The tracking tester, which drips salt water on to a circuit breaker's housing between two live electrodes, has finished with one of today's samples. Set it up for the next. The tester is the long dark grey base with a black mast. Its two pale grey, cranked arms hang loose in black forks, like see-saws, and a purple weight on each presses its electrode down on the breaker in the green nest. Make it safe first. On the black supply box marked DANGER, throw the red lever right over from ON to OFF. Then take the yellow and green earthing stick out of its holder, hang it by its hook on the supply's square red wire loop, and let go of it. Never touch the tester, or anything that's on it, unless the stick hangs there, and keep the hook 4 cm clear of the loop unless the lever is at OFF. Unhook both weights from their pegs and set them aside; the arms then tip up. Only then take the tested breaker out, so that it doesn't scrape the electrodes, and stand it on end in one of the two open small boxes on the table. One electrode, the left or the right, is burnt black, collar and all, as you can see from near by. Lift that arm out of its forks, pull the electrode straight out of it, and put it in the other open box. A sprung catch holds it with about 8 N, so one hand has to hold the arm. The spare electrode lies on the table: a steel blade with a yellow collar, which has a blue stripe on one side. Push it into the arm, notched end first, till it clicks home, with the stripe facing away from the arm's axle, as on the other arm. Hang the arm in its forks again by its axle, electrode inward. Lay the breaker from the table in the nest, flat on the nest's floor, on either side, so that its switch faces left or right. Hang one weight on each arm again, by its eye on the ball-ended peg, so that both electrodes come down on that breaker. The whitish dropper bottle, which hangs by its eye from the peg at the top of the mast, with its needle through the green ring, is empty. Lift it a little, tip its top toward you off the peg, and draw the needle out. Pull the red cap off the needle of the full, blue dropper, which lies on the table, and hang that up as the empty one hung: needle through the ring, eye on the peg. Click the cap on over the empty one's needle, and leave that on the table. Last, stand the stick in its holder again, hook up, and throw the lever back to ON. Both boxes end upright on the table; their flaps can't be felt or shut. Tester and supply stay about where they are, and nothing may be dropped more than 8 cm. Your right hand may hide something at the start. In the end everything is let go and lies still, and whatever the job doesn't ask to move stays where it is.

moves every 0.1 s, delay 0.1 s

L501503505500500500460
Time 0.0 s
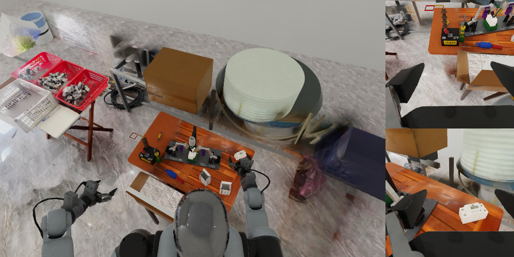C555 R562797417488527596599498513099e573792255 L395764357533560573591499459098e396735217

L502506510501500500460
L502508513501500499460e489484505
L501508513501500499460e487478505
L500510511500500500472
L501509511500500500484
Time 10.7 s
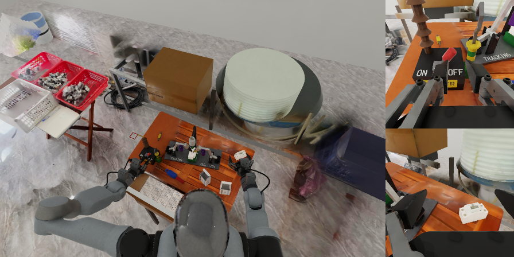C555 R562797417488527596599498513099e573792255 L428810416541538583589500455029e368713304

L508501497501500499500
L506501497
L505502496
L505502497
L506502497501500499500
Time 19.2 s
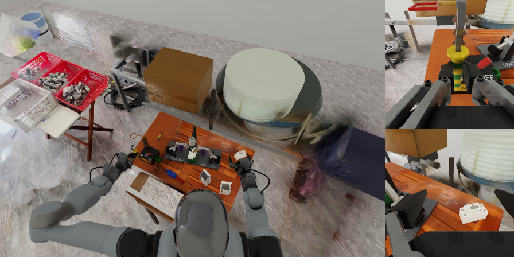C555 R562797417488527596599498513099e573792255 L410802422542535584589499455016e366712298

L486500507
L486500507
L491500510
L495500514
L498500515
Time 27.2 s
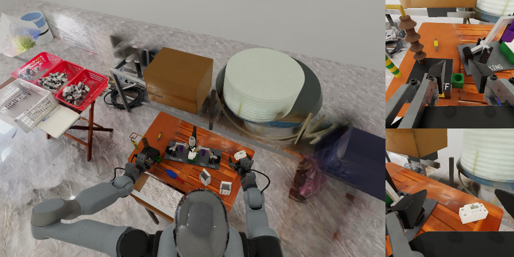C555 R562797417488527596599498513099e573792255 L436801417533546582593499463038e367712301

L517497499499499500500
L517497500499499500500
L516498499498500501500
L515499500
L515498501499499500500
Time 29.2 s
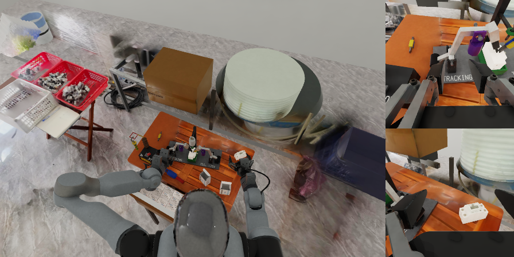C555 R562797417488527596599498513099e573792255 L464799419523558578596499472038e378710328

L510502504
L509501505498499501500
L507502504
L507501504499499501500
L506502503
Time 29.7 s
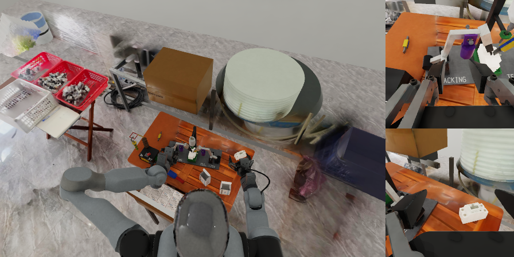C555 R562797417488527596599498513099e573792255 L469800420521561577596499474038e382710334

L506501503499499501500
L505501503
L505501503499499500500
L504502503
L505501503499499501500
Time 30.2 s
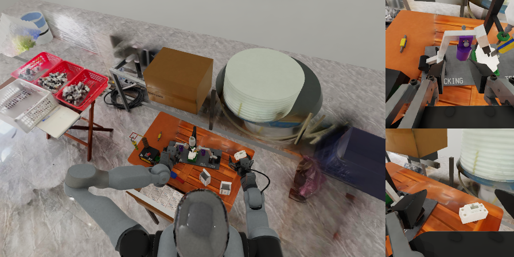C555 R562797417488527596599498513099e573792255 L472800421520562576597499475038e385710337

L504501502
L505500502
L504501503499499500500
L505501503
L504501503499499501500
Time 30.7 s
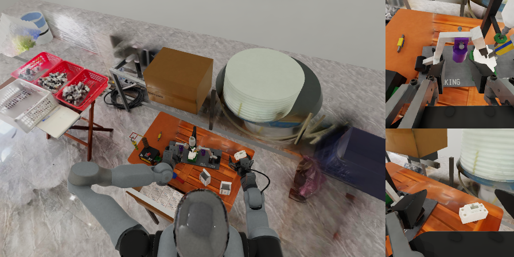C555 R562797417488527596599498513099e573792255 L474801422519563575597499476038e387710340

L504502502
L505501503
L502501502
hold
hold
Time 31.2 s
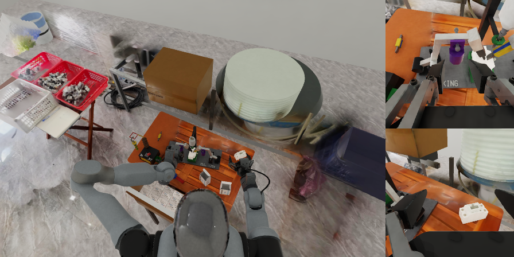C555 R562797417488527596599498513099e573792255 L476801423518564575597500477038e390711342

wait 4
L501503503499500500500
L502505506
L502505507499500501500
L502505506
L502504506
L501504506
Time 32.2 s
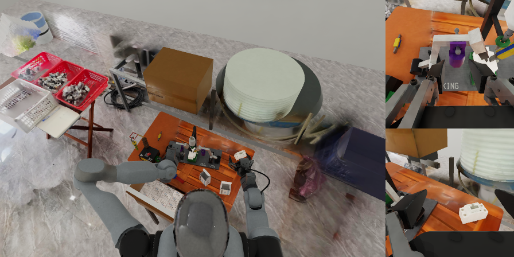C555 R562797417488527596599498513099e573792255 L476803426516565574597501478038e392711344

L502503505
L502503505
L502503504
L501502502
L501502502
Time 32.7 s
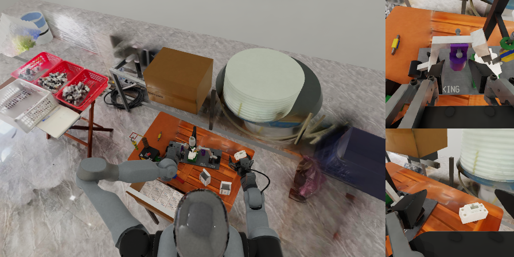C555 R562797417488527596599498513099e573792255 L477805428516565574597501478038e393712345

L502502503
L502503504e504496504
L502502504e505496504
L501502505
L501502505
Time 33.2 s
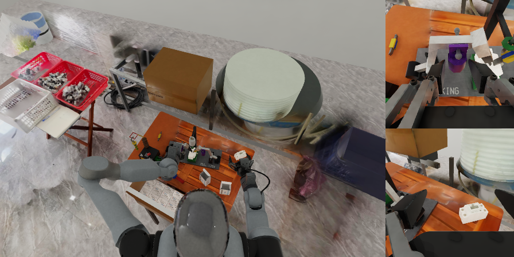C555 R562797417488527596599498513099e573792255 L477807429517566574597501478038e395712347

L501502503
L501503502
L501503503
L501502502
hold
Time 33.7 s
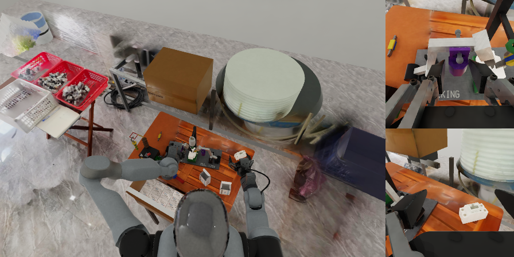C555 R562797417488527596599498513099e573792255 L478808431516565574597501478038e396712348

L501500500499501500461
L501500500499501500461
L500499501500500500472
L500498501501500500475
L500498501501500500475
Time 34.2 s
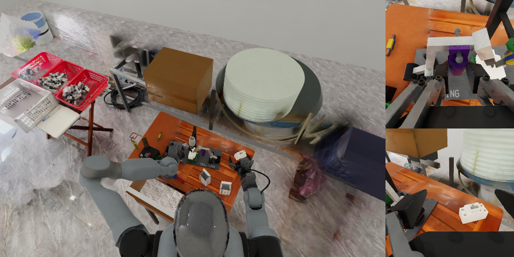C555 R562797417488527596599498513099e573792255 L478808431517566573597501477026e396712347

L500499500500500500475
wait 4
L495496501
L490494502501499499490
L487491503
L487490503
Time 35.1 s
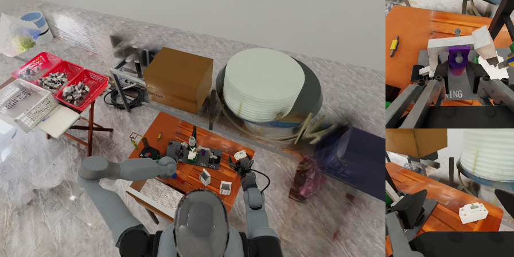C555 R562797417488527596599498513099e573792255 L475806431517566574597500478026e394711346

L492493502
L498497501
L500500493
L498500488
L496500485
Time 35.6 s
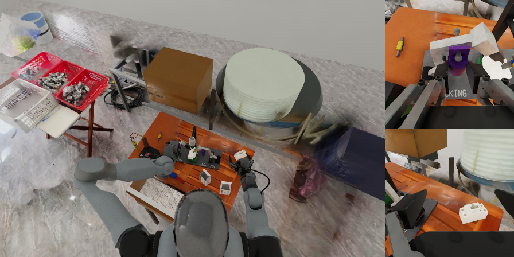C555 R562797417488527596599498513099e573792255 L473805431517566574597500478026e392710344

L496500486
L498500488
L500505494
L501510498
L500515499
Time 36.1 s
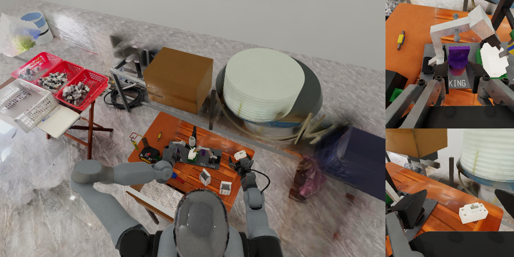C555 R562797417488527596599498513099e573792255 L472806425517565574597500478026e389711342

L500515500
L500514500
L501515500
L501514500
L501509500
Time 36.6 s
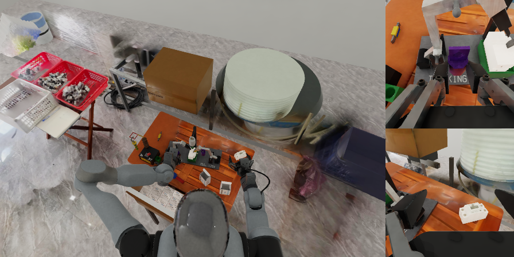C555 R562797417488527596599498513099e573792255 L472814424517566574598500478026e392714344

L500507501e506497505
L501509502e507497507
L501510502
L500509501
L501508500
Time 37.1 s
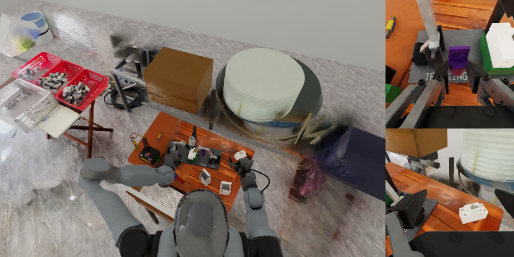C555 R562797417488527596599498513099e573792255 L472819424516566574598500478026e394715346

L501507501
L501506501e507496506
L500506501e507495506
L500505502
L500504503
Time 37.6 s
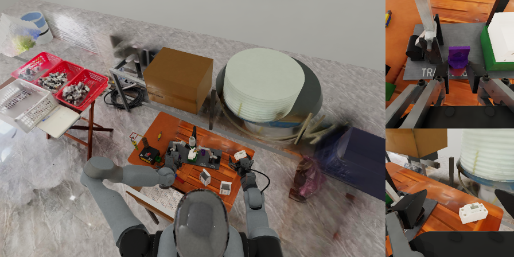C555 R562797417488527596599498513099e573792255 L473822424517566573598500478026e397715348

L501505501
L501505500
L501504501e507495505
L501504501e508494506
L500502502
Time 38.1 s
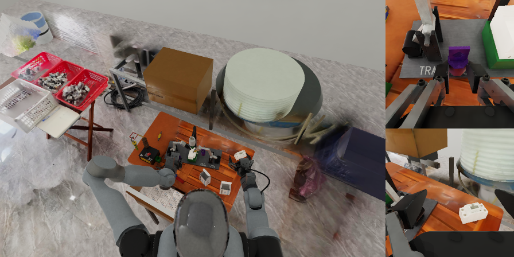C555 R562797417488527596599498513099e573792255 L473825424517566573598500478026e399716350

L499503502
L500504502
L501505501
L501504501e506497505
L500502501e506494505
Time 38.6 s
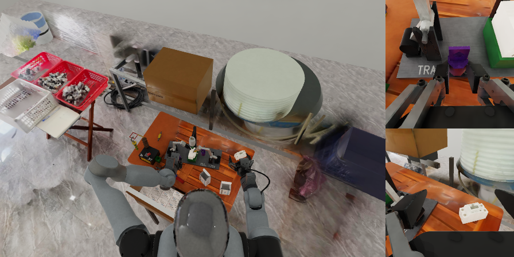C555 R562797417488527596599498513099e573792255 L473827424516566574598500478026e400716351

hold
L500499502
hold
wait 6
L500500500500500500514
L500500500500500500514
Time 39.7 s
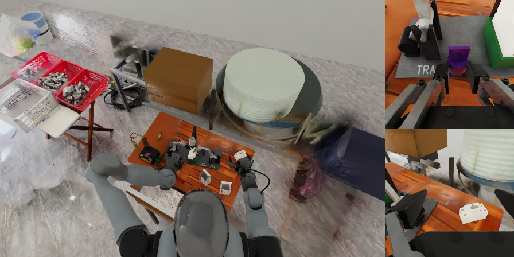C555 R562797417488527596599498513099e573792255 L473828424517565574598500478026e402715352

L500500500500500500512
hold
hold
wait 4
L498491490
L496481480
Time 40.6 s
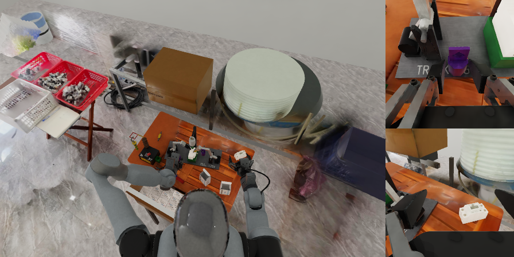C555 R562797417488527596599498513099e573792255 L473827424517565574598500478038e401714352

L509471471499501498500
L525465468498501496500
L526473478499501497500
L518486489
L512495493
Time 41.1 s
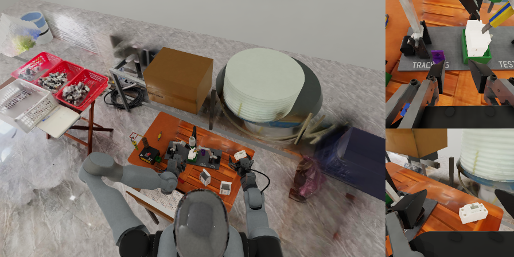C555 R562797417488527596599498513099e573792255 L480814414519565573597497477038e399707350

L513493495
L513492495
L513492495499500499500
L513493495e502502502
L512493496
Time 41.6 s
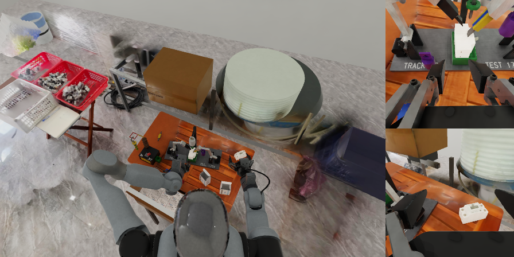C555 R562797417488527596599498513099e573792255 L486810412520565573597496477038e402707352

L513495496
L514496497
L514496498
L513497499
L512497500
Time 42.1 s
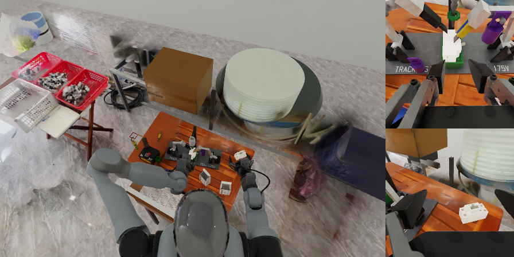C555 R562797417488527596599498513099e573792255 L492807411520565573597496477038e405707354

L512497501
L513496501501500501500
L512496500
L507499499
L505499502
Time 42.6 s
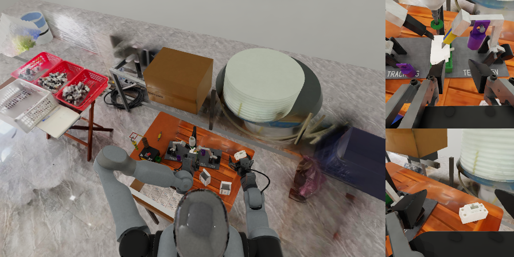C555 R562797417488527596599498513099e573792255 L500805412520565573597497476038e411707358

L506499503
L509497504500499501500
L507498503
L506499503
L504500502
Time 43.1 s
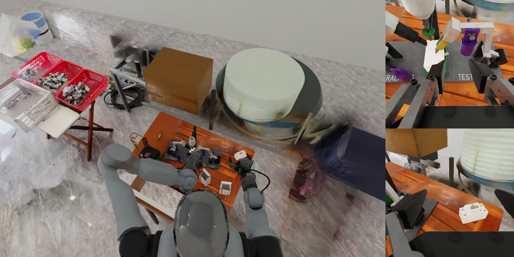C555 R562797417488527596599498513099e573792255 L504803413519565574597498477038e415707360

L504500502
L504499501500500501500
L504499501
L504500501
L503499502
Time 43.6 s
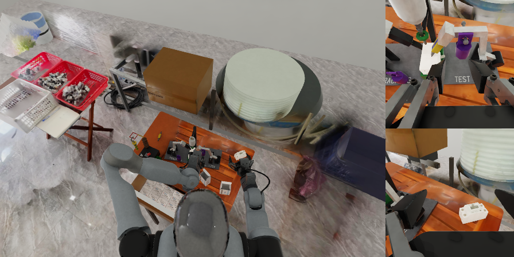C555 R562797417488527596599498513099e573792255 L506803414519565574597498477038e417707361

L502500502
L503499502500499501500
L503499502
L504499501
L502500501
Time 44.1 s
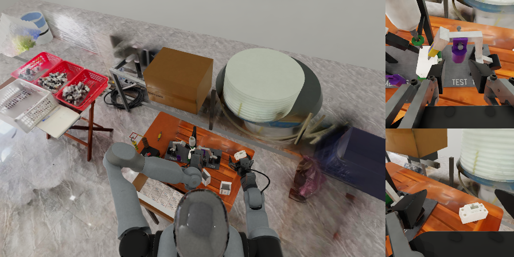C555 R562797417488527596599498513099e573792255 L508801415518565574597499477038e420707362

L503500501
L503500502
L502500501
hold
L499502499
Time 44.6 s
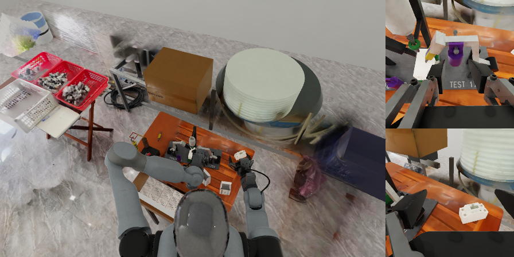C555 R562797417488527596599498513099e573792255 L510801416518565574597499477038e421707362

L499502499
L499502499
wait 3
L500502503500500501500
L501505506
L501506507
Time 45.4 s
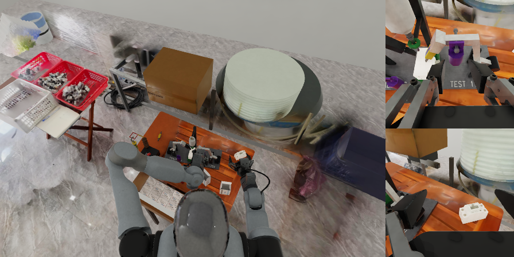C555 R562797417488527596599498513099e573792255 L510802417517565574597500478038e422707363

L501505506
L501505505
L501505505
L501504505
L501503504499500500500
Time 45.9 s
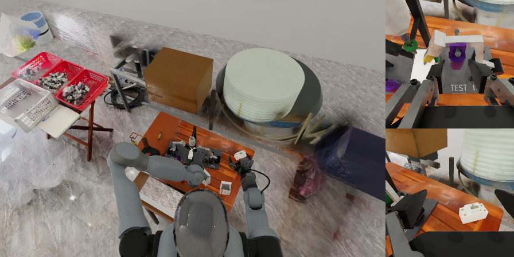C555 R562797417488527596599498513099e573792255 L511804420517565574598500478038e423709363

L501503503
L501503504
L502503504
L502503504
L502503503e499507500
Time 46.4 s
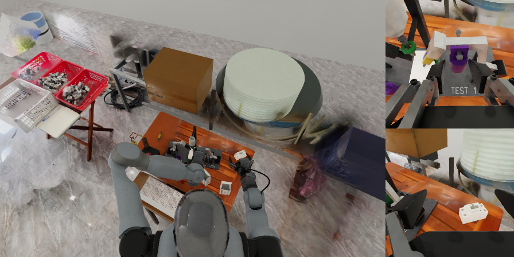C555 R562797417488527596599498513099e573792255 L511806421517566573598500478038e423710363

L501504503e499507500
L500504504
L499502505
L500502503
L501503502
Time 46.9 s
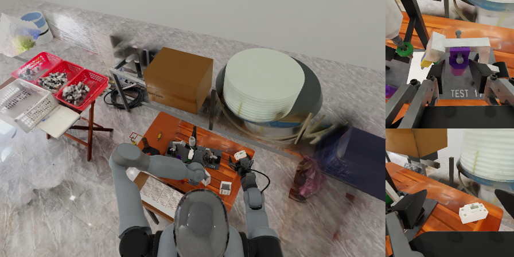C555 R562797417488527596599498513099e573792255 L511807423517566574598500478038e424712363

L501502501
hold
L501500500500501500462
L501500500500501500462
L500500500500500500472
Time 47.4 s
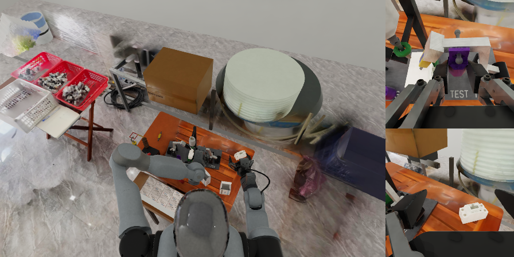C555 R562797417488527596599498513099e573792255 L512808423517566573597500478027e424712363

L499500500500500500475
L499500501500500500475
L500500501500500500475
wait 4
L504497499
L509494498
L514490497
L516489496
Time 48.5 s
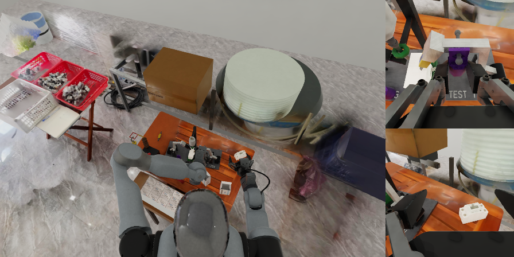C555 R562797417488527596599498513099e573792255 L513807423516566573598500478026e425712364

L509493498
L503496500
L498498495
L497498489
L496498485
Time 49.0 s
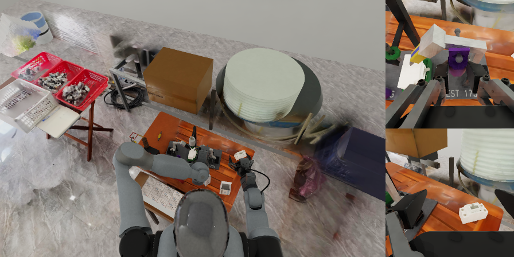C555 R562797417488527596599498513099e573792255 L516805421517566573597500478026e427711364

L496499485
L496499486501500500490e494505498
L493502489501501500490e490505497
L490506490500502500490
L489506492500503500490
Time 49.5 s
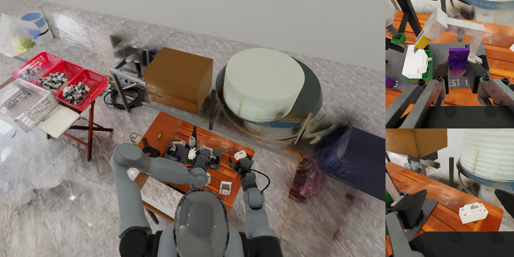C555 R562797417488527596599498513099e573792255 L514805415517565574597501477026e424712364

L490506492
L489505492500502499490
L489505492500503499490
L491504493
L492504494
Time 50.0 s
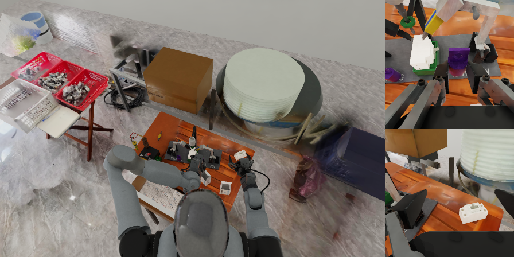C555 R562797417488527596599498513099e573792255 L508809412520566573596500473026e418712361

L492504494500502500490
L489506492500503500490
L489506492
L489505493500502499490e492495496
L490505493500503499490e491494496
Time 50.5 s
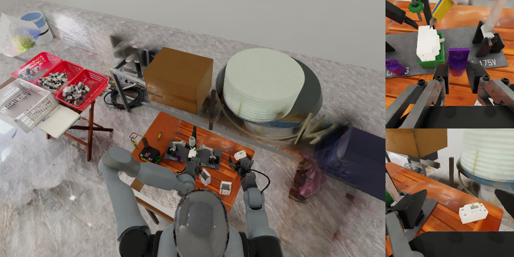C555 R562797417488527596599498513099e573792255 L503812408523566572595500469026e414712359

L490503495
L491504494500502500490
L492505493
L489506493500502500490
L490506493
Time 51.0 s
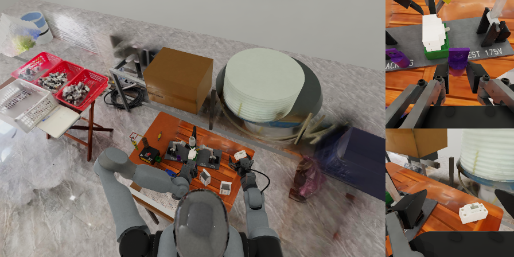C555 R562797417488527596599498513099e573792255 L498815405526566571594501465026e410711357

L489507493500502499490
L491506493500503499490
L491506494
L496506496
L499508497
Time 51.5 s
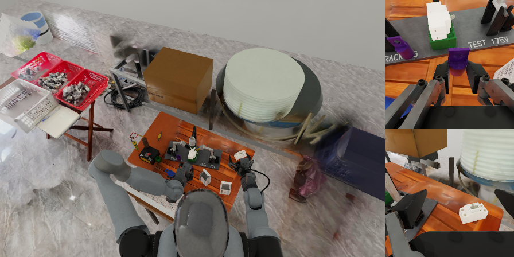C555 R562797417488527596599498513099e573792255 L493819403528566570593501462026e405711355

L499509499
L499508500
L500506500
L500506500e505499503
L500505500501501500490e506498504
